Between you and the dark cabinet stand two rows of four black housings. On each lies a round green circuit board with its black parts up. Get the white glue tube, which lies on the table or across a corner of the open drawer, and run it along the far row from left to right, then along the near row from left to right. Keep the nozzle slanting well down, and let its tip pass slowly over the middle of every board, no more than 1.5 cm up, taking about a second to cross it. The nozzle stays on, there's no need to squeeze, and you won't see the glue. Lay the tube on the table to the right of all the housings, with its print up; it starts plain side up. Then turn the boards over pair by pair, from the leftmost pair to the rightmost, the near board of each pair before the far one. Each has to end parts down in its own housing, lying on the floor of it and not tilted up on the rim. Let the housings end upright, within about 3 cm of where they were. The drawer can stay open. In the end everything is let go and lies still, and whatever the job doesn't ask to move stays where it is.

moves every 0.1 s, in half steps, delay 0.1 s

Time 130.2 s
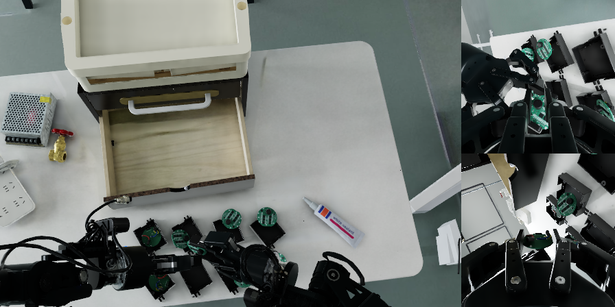C571 R478736282414539533521586453043e576694217 L478731272577562512563423492018e405635253

L446460475504502504500
L455474490509508511500
R500502498510496495490 L468500519522522528500
R498506496521490488490 L479520540533534543500
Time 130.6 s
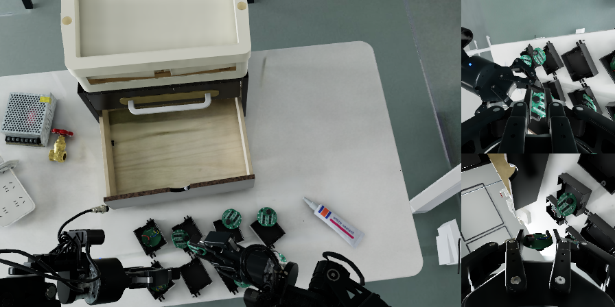C571 R478736282414539533522587456043e576694217 L469727268572569511570430483018e400627250

R497510490542476475490 L487530559538554555505e573464536
R495512488561466467490 L487538565537566563505e597470542
R493514483578454460490 L488538573533574563500
R492516479584448455490 L488538569525576562500
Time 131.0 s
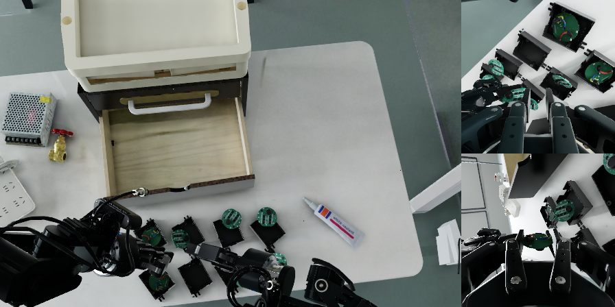C571 R477739279416545531548588502043e579692222 L464735280541591505572471437022e416622256

R492518479586444455490 L489532559516564549500
R492516479586442457490 L496526548507552539500
R494518481584440457490 L498516530504532524500
R492516479582438459490 L503508514503516512500e508520505
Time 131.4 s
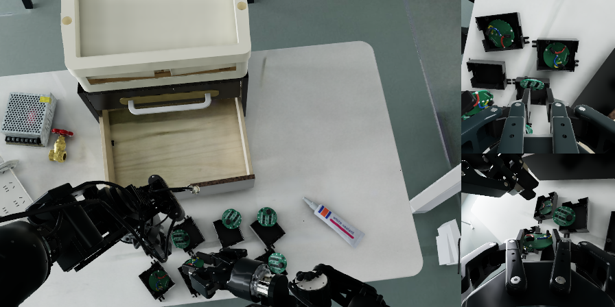C571 R475744273421555527555546570043e581687231 L462741290514599502549495413022e432624260

R491518485567446467490 L498504504500506504500e482516502
R493520489552456474490 L504500504
R496526496533472485490
R494528498517486493490
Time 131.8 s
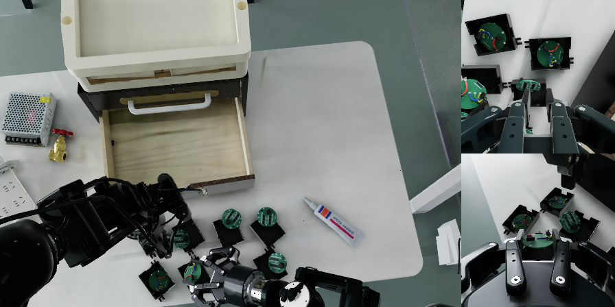C571 R474749270424560524533504594043e580684238 L462741290512599502546496412022e432626260

R496530500506496497490 Le482508501
R494528500 Le478510500
R496520498
R496514496
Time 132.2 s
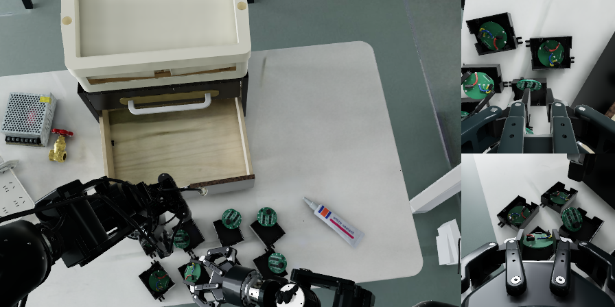C571 R474755271424560525532501595043e578685239 L462741290513599501547495412022e430627260

R496506498
R496502498
R498500496
hold
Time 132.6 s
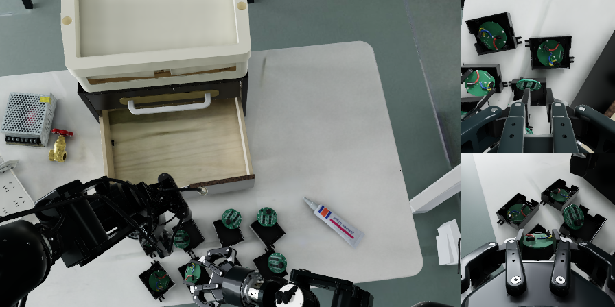C571 R474755271424560525532501595043e577685239 L462741290512599502546496412022e430627260

hold
hold
hold
R498500500500498500514
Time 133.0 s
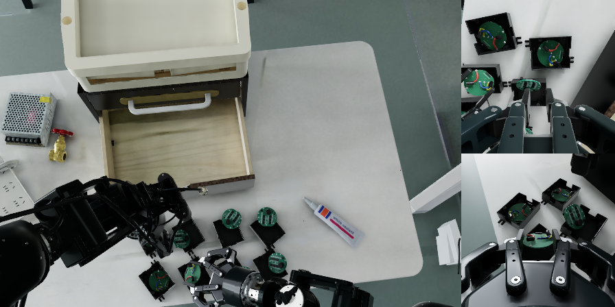C571 R474755270424560525532501595043e577686239 L462741290512599502547496412022e430627260

R498500500500498500510
R500500502500500500507
hold
hold
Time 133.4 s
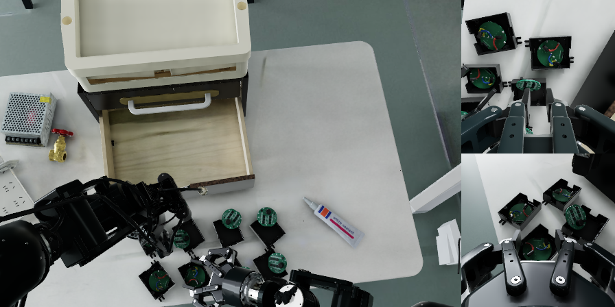C571 R474755270424560524531501595052e577685239 L462741290512599502547496412022e430627260

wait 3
R504488500
R508476499
R524460502 L514510501e496520502
R536452505 L528518502e502532504
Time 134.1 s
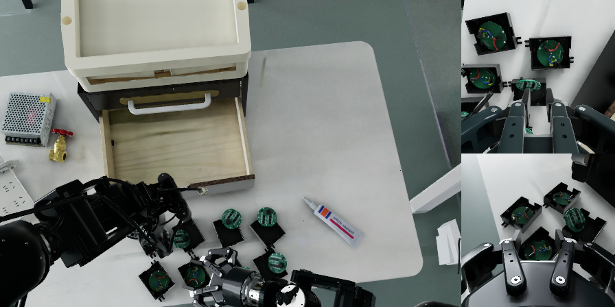C571 R475751269424560523531502595052e581683239 L463742291512599502546496411022e431629260

R557438515 L554534500
R573430518 L572546502
R586424523 L566550497
R592420524 L552548496
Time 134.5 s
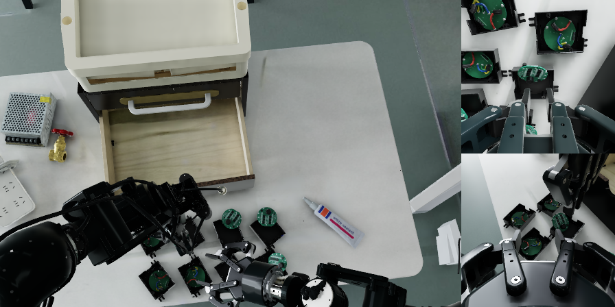C571 R486737272423559523531503595052e592674238 L474749292512599502547496412022e435638261

R576436522 L526532496e506546497
R559456517 L510516495e490532497
R534478507 L504504498
R518492505
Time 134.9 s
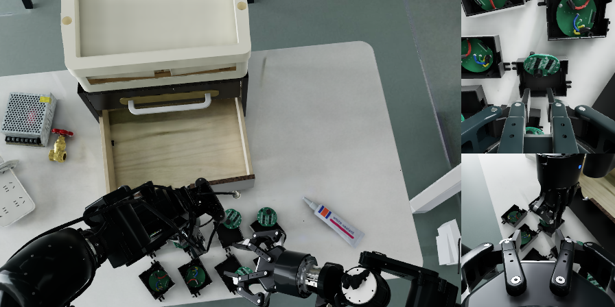C571 R498727275424560524531501595052e601664237 L477754291512599502546496412022e438645260

R506498500
hold
hold
hold
R514500501 L500500500500500500490
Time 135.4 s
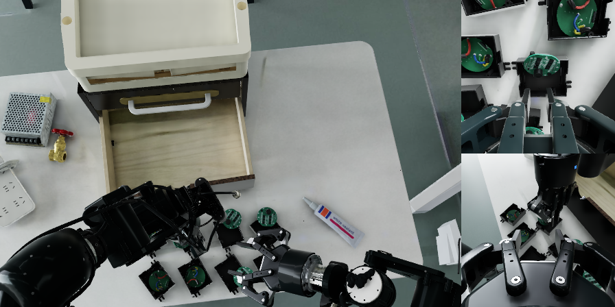C571 R498726275424560524531501595052e602662236 L477754291512599502547496412022e437645260

R526500502 L500500500500500500490
R556502505 L500500500500500500481
R580504507 L500500500500500500486
R574508508 L501500486500500502495e484506499
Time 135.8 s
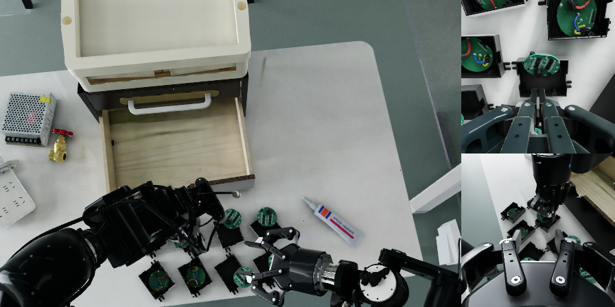C571 R506725275423559523530502595052e605658233 L477754291512599502547496412000e437645260

R554508506 L502498472e478504500
R526504502 L511494437496498504500
R512504501 L511492413495498508500
L516490407496500506500
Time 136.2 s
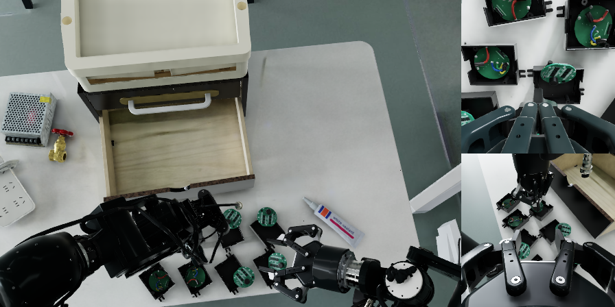C571 R513726276424560524531501595052e608653230 L478753280508600501548497412000e434645260

L513494415496500506500
L509508445
L507520468
L501524486
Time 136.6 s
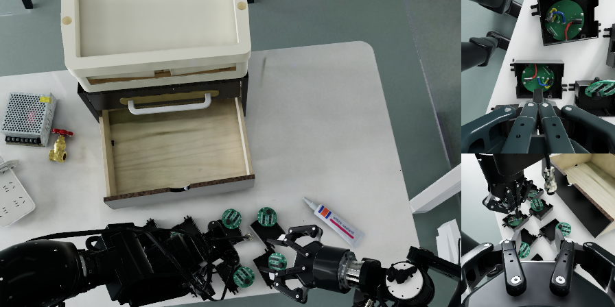C571 R513726276424560524531501595052e608653230 L480754269506600499549496413000e433645260

L501524492
L500518498
L502514498
L502510498
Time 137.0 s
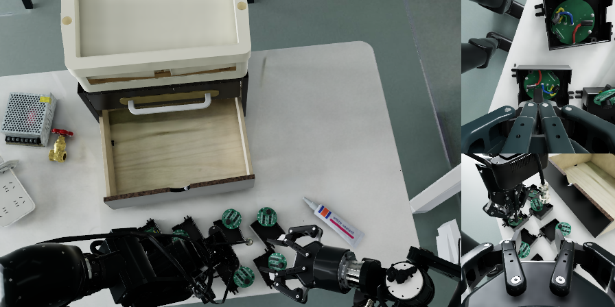C571 R513726276424560524531501595052e608653230 L480758268506600499548496413000e433648260

L500510498e496518496
L500510498e496518496
L500508498
hold
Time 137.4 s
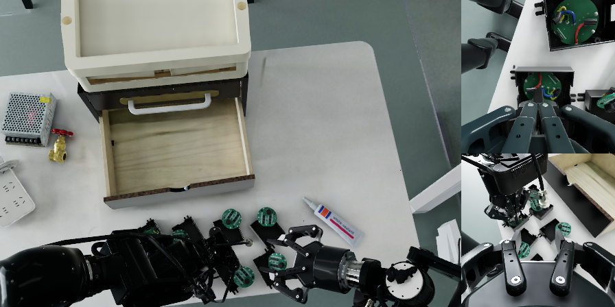C571 R513726276424560524531501595052e608653230 L480759268506600499548496413000e433650259

hold
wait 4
L500494500
L500486500
L500468500
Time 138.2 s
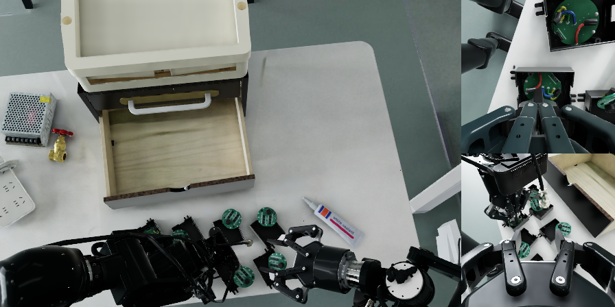C571 R513726276424560524531501595052e608653230 L480759268506600498548496413000e432649260

L500454504
L499454512
L498462520
L496480548502502496514
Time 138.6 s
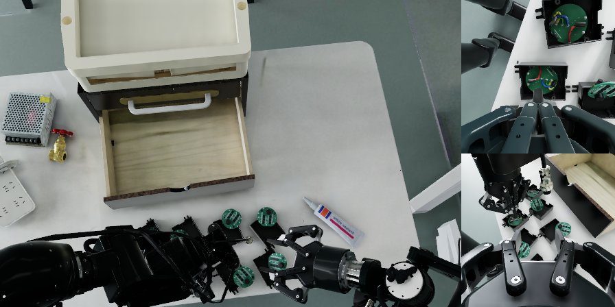C571 R513726276424560524531501595052e608653230 L480751269506600499548496413000e431645260

L492492574502502494508
L484502595504500494511
L486508597507500493505
L492516570504500494512
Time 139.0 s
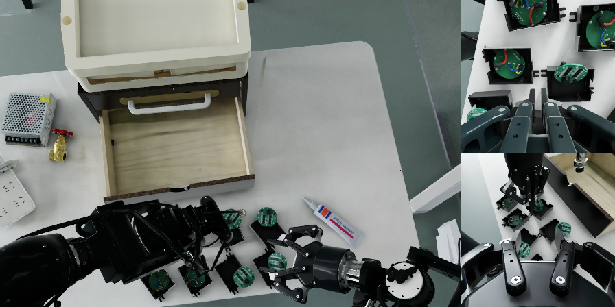C571 R513726276424560524531501595052e608653230 L478751286511599501546496412012e432645260

L495522542502500498509
L501516516500502500507
L502508504
L502504498
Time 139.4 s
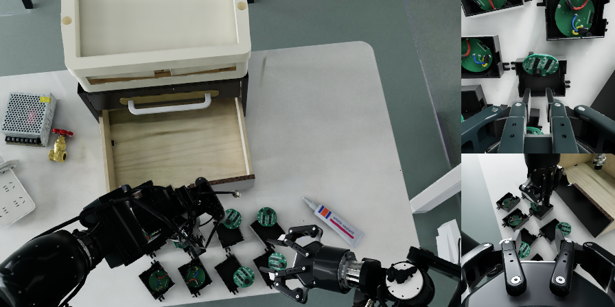C571 R513726276424560524531501595052e608653230 L477754292512599502546496411022e435647260

hold
hold
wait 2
R498500500510492499500 L500502498
R496500500518486496500 L498506498
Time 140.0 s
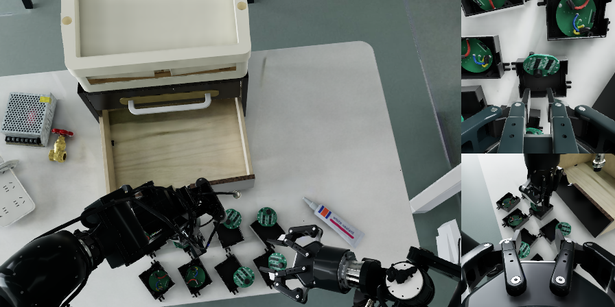C571 R513726276424560524529498596052e608653231 L477754291512599502546496411022e435648260

R492502499537470489506 L493514493
R486500501553454486506 L487520493
R480498500570442484508 L485520491
R480498500582434479505 L485518493
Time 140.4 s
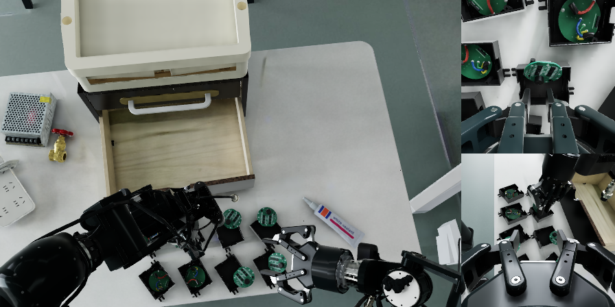C571 R511727276423559523496460592059e607654232 L476757290512599502546496411022e434649260

R476496500586432479500 L490512495
R476496500586434481500 L494508498e486514497
R476496498586434481500 Le486512497
R476498498586434481500
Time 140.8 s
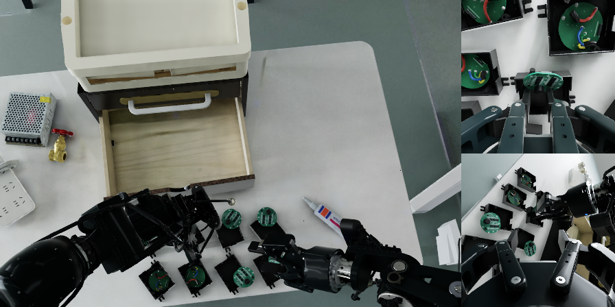C571 R508727275421558521452420536061e606654235 L475759289512599502546496411022e433651259

R476496500588434483500 L496500500500498500485
R476498500588434483500 L496500500500498500485
R476498502588436483500 L498502500500498500491
R476496502590436483500
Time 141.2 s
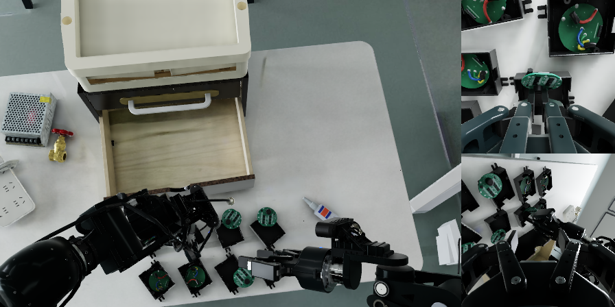C571 R504727275419556519442431456061e604655238 L474759290512599502546496411011e432652259

R476494500590436483500 L498498500
R476494500588438485500 L498496500
R478494502571450488500 L500484500
R482496501557460491500 L500472500500500498490
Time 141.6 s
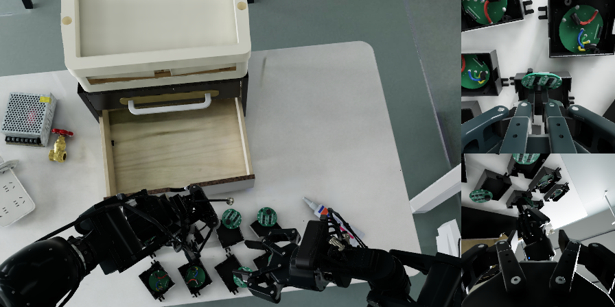C571 R500726275418554517468481407061e601655242 L474758289512599501547496412011e429651259

R488498503537476495500 L508460501505496482490
R492500501518488498500 L510456497510492471504
R486504505508496499500 L511450491514486449490
R477508508 L515444483516482433500
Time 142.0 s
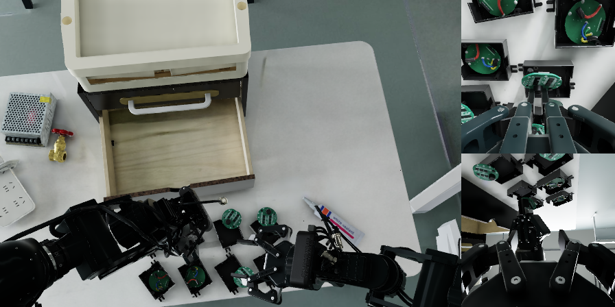C571 R498727275417553518478499402061e599655245 L478749288534594509548491413011e416648256

R463516511 L508440479514480423490
R453522514 L512436475513480417490
R449522512 L506446476508482424490
R449520512 L506454478508486432504
